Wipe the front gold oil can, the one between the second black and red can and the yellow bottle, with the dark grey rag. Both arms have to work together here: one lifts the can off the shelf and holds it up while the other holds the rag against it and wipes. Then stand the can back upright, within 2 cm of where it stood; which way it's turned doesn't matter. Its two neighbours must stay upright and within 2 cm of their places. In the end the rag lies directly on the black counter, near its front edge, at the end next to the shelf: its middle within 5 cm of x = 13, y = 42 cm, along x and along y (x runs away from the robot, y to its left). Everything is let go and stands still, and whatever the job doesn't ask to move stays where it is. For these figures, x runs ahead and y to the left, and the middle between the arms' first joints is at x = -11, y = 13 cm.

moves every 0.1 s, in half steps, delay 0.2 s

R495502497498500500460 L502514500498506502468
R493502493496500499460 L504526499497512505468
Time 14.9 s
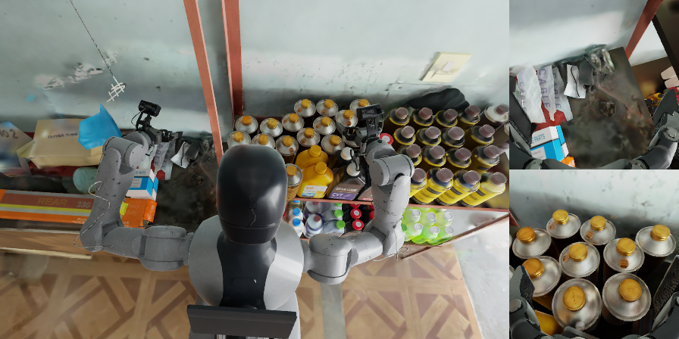C562 R589700411479524595597496522121e619754320 L420726422529554579594499466121e374746321

R483504484493500497460e528468469 L506550499495522507479e487488470
R476504477491500497479e536456458 L508566499494528511495e482480462
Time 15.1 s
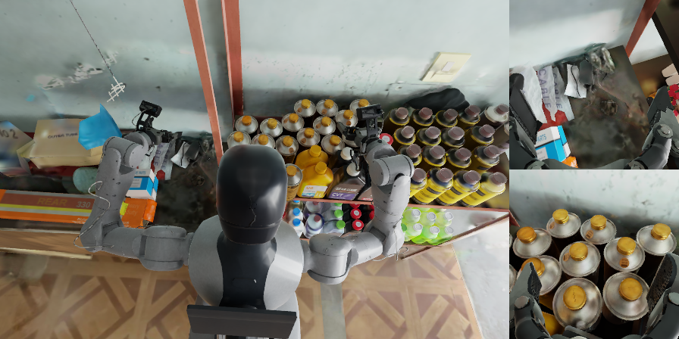C562 R588700410479525594597497522099e619754320 L420728422530555578593501463102e374746320

R487508484493502495491 L497554496491516509500
R480510479491502495500 L502554498493518509500
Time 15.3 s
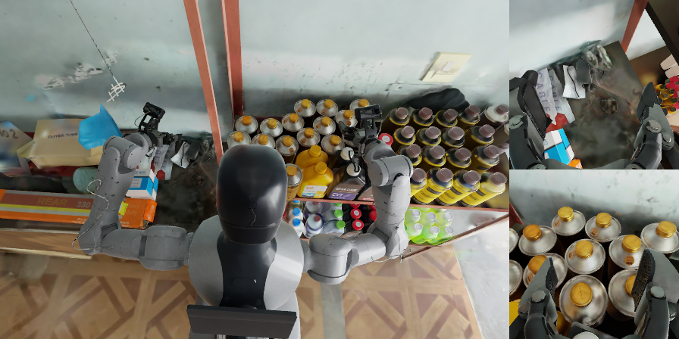C562 R585700408479528593597497523070e622750317 L422735422537558573588504452089e373745317

R467512469485500496500e529444465 L506564497494528511500
R474504474489500496500e530440457 L504554497493520507500e487474484
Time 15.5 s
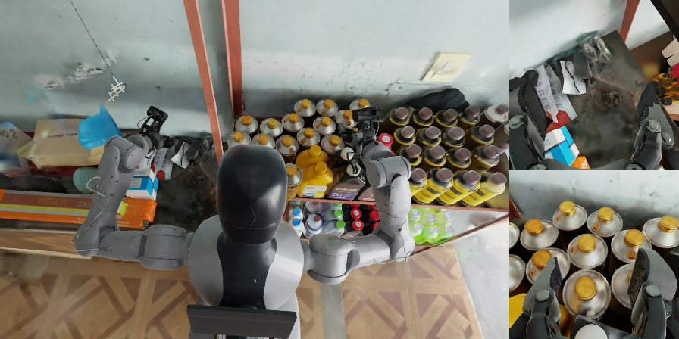C562 R584702406480532593598497522069e624746314 L423739421540560569584507446089e372744315

R482506475489504494500 L504554499493520507500e486466486
R469512469485502494500 L504568497492528513500
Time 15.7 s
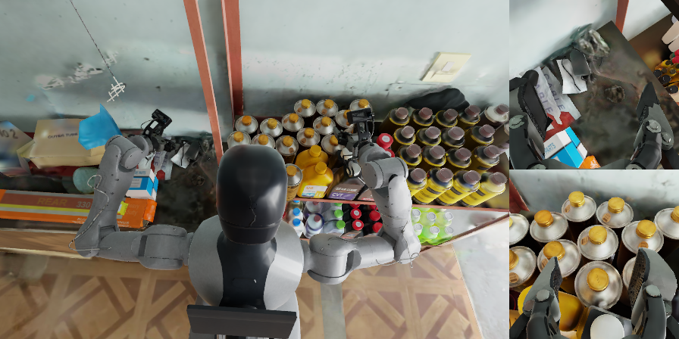C562 R580702403479535591597498523069e626743312 L423744421543562565580507440089e372744315

R474506474489500494500e518438461 L504556497493518509500
R476504474491500495500e515430455 L502550500495518509500
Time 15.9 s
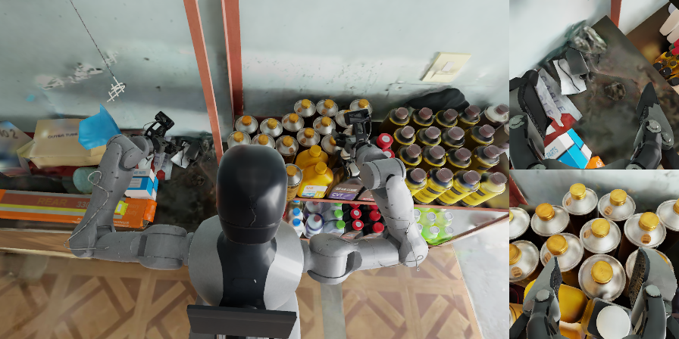C562 R577704400480542589597498523069e628736308 L425752421548566558571509430089e371740314

R474510466485504494500 L508562497494528511500
R479506473489502494500 L502552500493520509500
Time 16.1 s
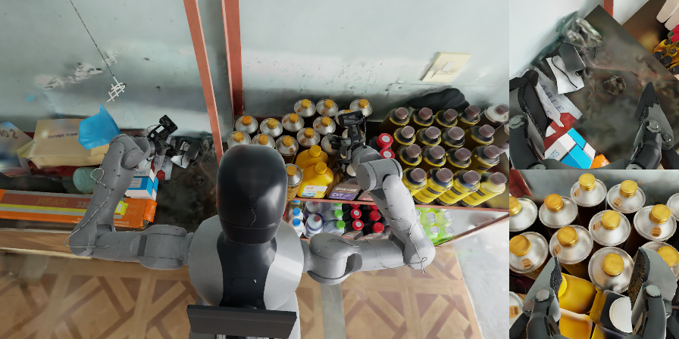C562 R574704397480545587597498523069e630730306 L425756420549568554566511426089e371740315

R472494474493500495500 L504548501495520509500
R464504467488500498500 L508562499494528511500
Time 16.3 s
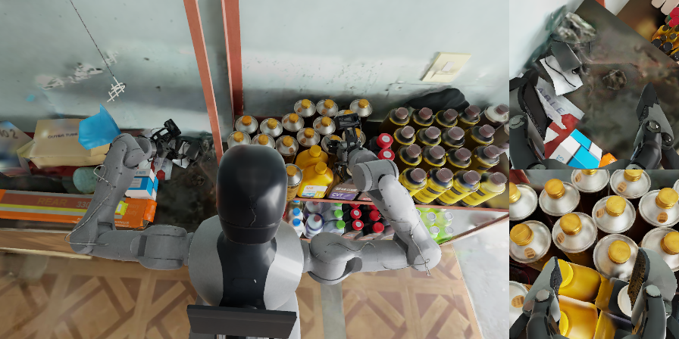C562 R572706395482550585597498522069e630727306 L426762420551571548560511421089e371740316

R464500475492496499500e500470510 L506550499493520507500
R472500474491500495500 L506548501495520509500
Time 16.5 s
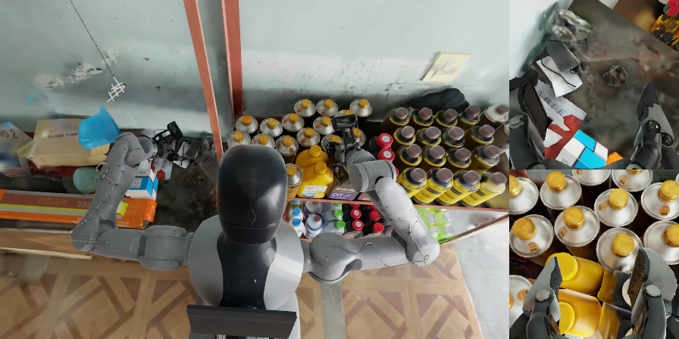C562 R570707392483553583598497521069e630726309 L426767420552574543553512416089e372741318

R468504467487502496500 L506560499496528513500
R475500472493502495500 L508552499495520507500e508502523
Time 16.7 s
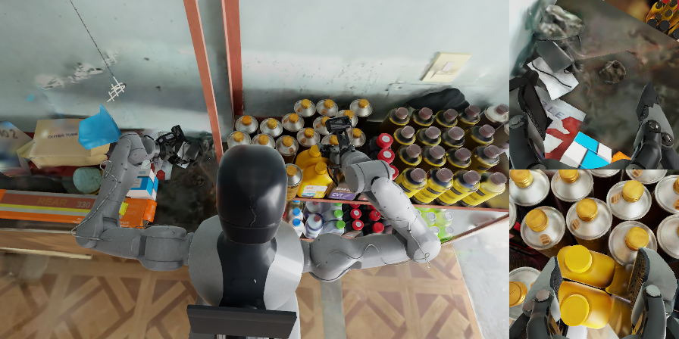C562 R565708389483558580597498523069e629721310 L427773419553577536543512411089e374744321

R477496471493502495500 L506548501495520507500e508498525
R468504465487500496500 L502562500494528513500
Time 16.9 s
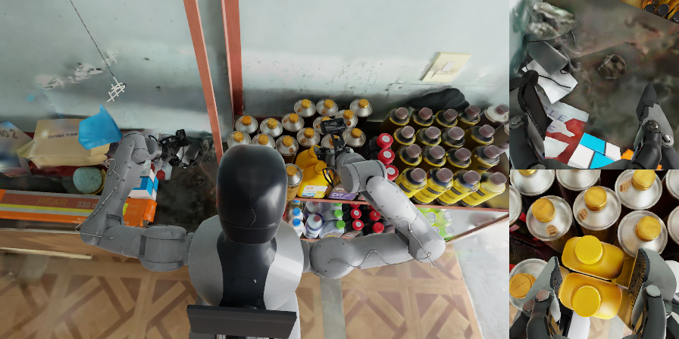C562 R563708386484561578598498522069e629717309 L429780419554579530535511407089e375745324

R476498474491500495500 L506550501493520509500
R474498474491502495500 L491558495492522515500e486384539
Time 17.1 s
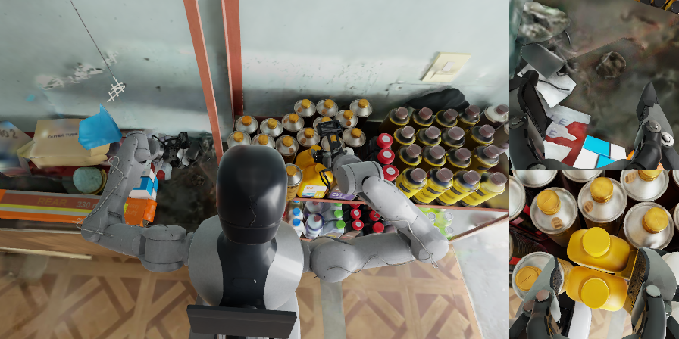C562 R560710383484565575597498522069e629713308 L430783419553581525528511405089e374742326

R466506467487502496500 L489570496493528517500
R476500475493500495500 L493558495494524515500e512404553
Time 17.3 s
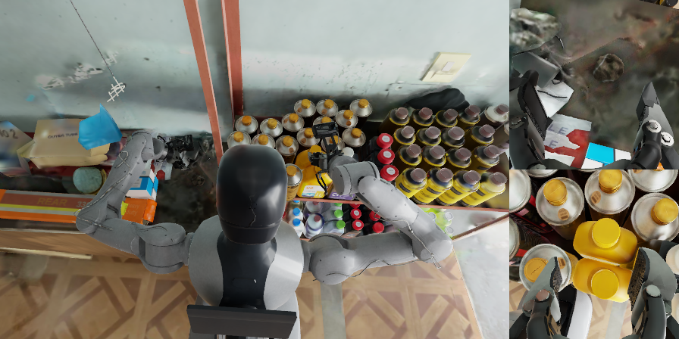C562 R557710380485568572598498522069e628708307 L431788419553582520521510403089e373735329

R474506478491500495500 L485572494493530519500e527406567
R465516471485500496500 L483582495493536521500e545420580
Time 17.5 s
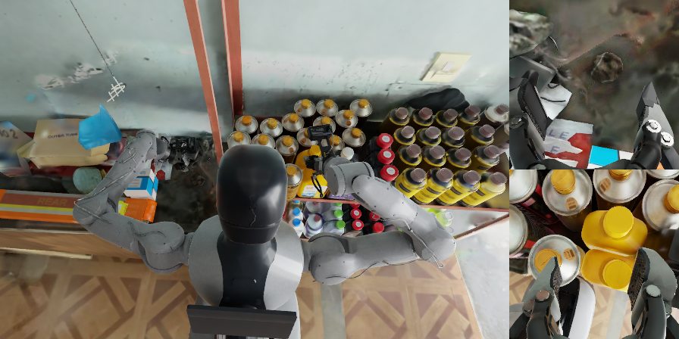C562 R554711377487571569598497522069e627702307 L433794418552584514512509401089e374726334

R472510478489500498500 L483564497495528517500e541442566
R475512486491500497500 L482560499493526517500e544464560
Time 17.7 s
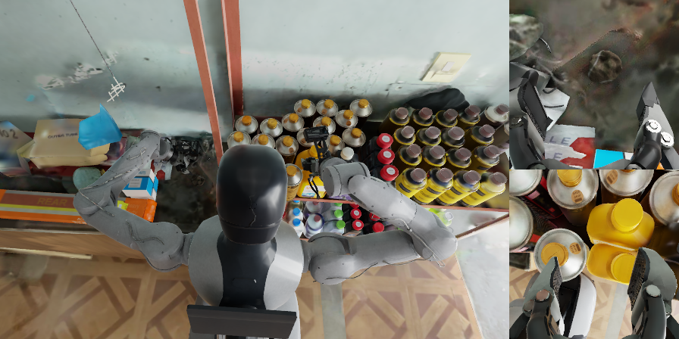C562 R550713374487575564598498522069e626698307 L434801417550586507502507400089e377720340

R471520486489502498500 L490556502494524515500
R471524484491500497500e482456489 L502550498496522513500
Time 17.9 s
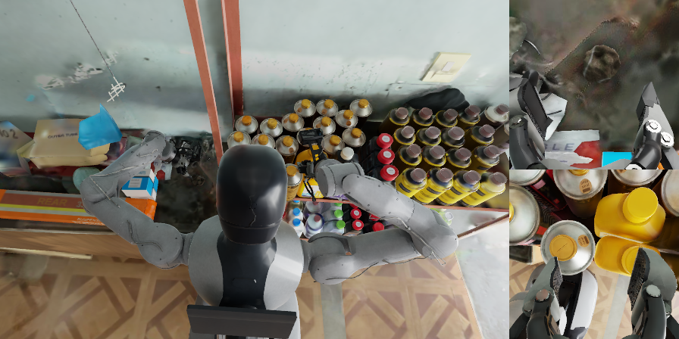C562 R548713372488577563598498522069e624695308 L432807417545589501492505400089e381716346

R485512492 L501530496497512507500
R493510495497500496500 L502524498497510505500e527490528
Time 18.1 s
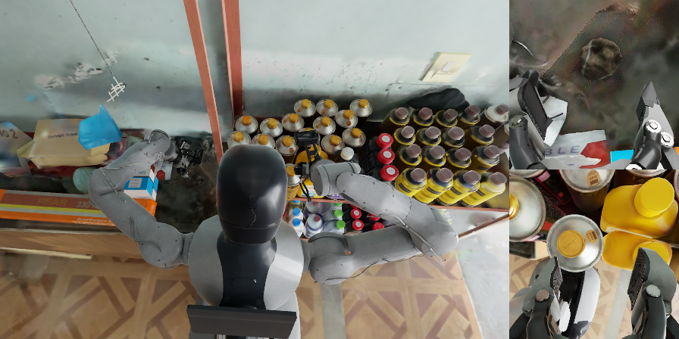C562 R545715371488579560598499522069e623693308 L432811417542591497486504401089e384716350

R489512496495500497500 L500526498497512505500e531486531
R487514496496502499500e485470484 L498526498497512507500
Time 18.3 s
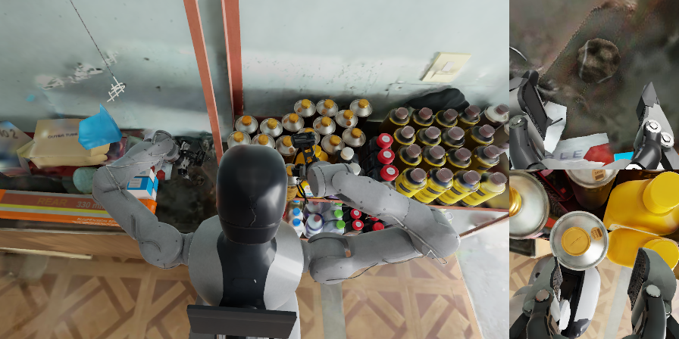C562 R544717370488580559598498522069e622690307 L433814417540591495481502402089e386716353

R489510496498502498500e487472482 L498522500499508506500
R495508497497500496500 L500518500499506504500
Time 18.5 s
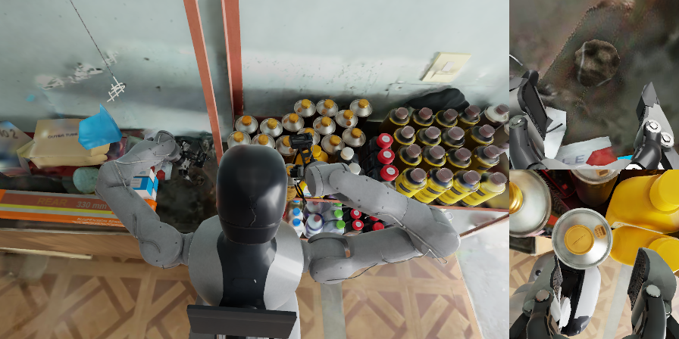C562 R543718370489581557598498522069e621688306 L433816416539592492477501403089e389715355

R496506499 L502514500498506502500e528486522
R493506497 L500514500498506502500e530482524
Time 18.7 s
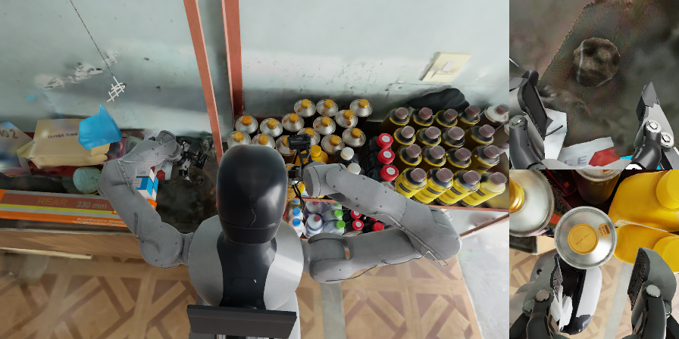C562 R542719369489582557598498521069e620685305 L433818416537593490475500403089e391715357

R493508497498502500500e489480483 L496512499499508506500
R493508497496502499500e487478480 L496512501499506504500
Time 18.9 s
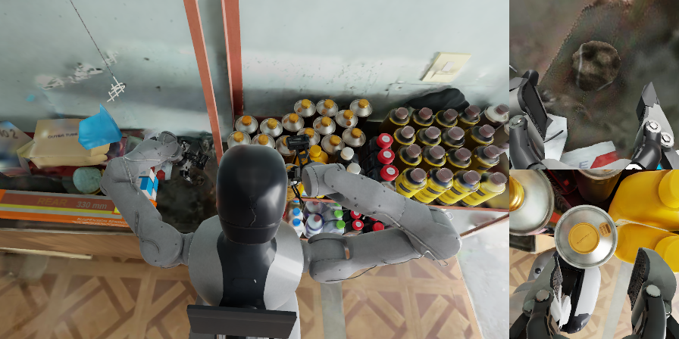C562 R541720369489582556598498522069e619684304 L433820416536593489472499404089e394714359

L500508500
L498506500e516490512
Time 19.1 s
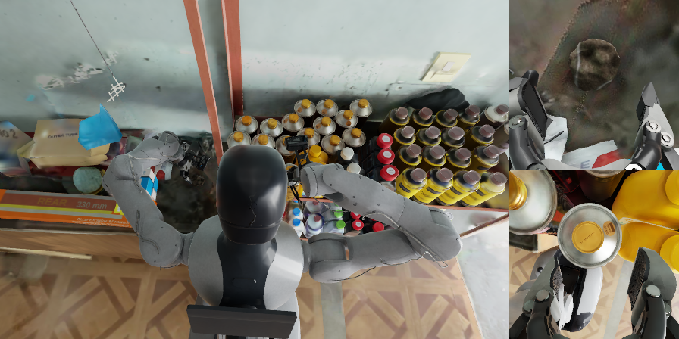C562 R540721368490583555598498521069e618682303 L433821416535593488470499405089e395714360

Le516488510
hold
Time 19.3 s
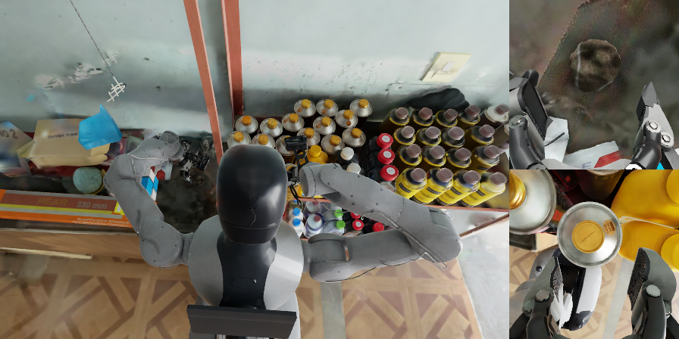C562 R540721368490583555598497521069e618681303 L433822416535593487470498405089e396714361

hold
hold
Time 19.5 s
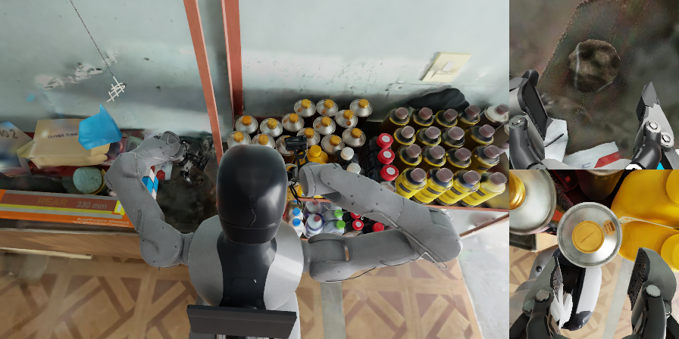C562 R540721368490583555598497521069e618681303 L433822416534593487470498405089e398713362

hold
hold
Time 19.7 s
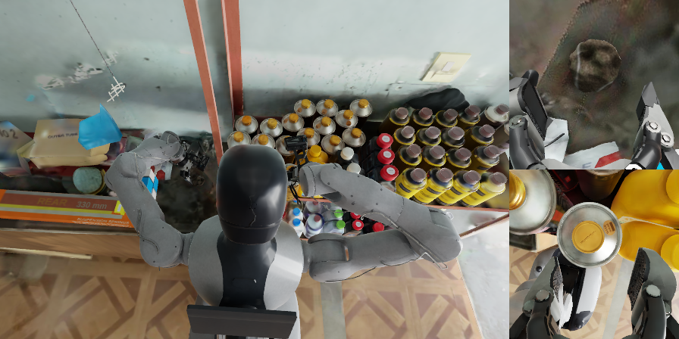C562 R540721368490583555598497521069e618681303 L433822416534593487469498405089e398713362

hold
hold
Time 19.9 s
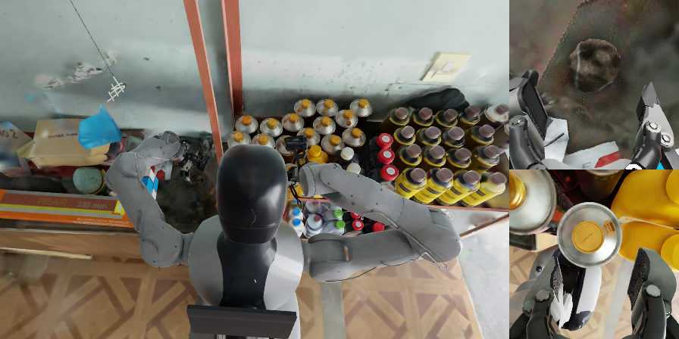C562 R540721368490583555598497521069e618681303 L433822416534593487470498405089e398713362

hold
hold
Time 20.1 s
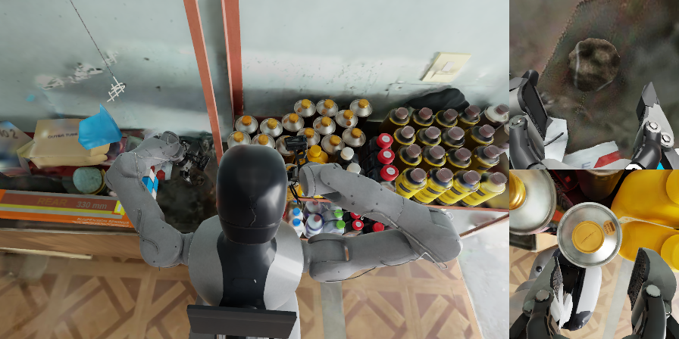C562 R540721368490583555598497521069e617681303 L433822416534593487469498405089e398713362

R489518508 L513522494
R478532514 L523540490
R483530507 L518536485
R495522507 L511530492
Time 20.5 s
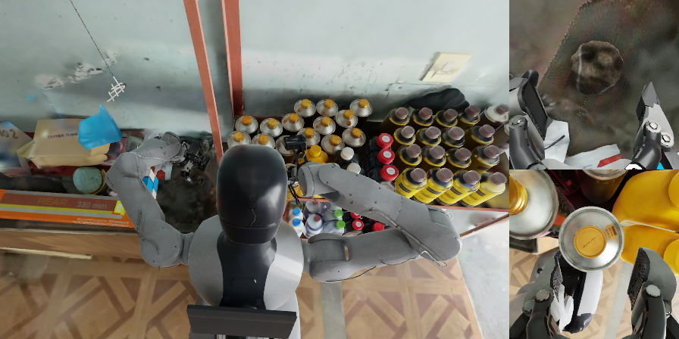C562 R538722370490583555598498521069e617681304 L434824416534593488470499405089e398714362

R498520511 L510530496e525506514
R500522510e492488489 L509530494e527504516
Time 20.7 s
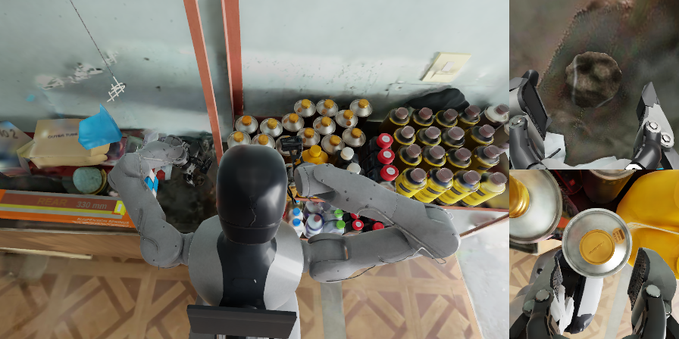C562 R537725371490583555598498521069e616679305 L436828415534593488470498405089e400716364

R499520506e489484482 L501524494
R503512506 L501520496
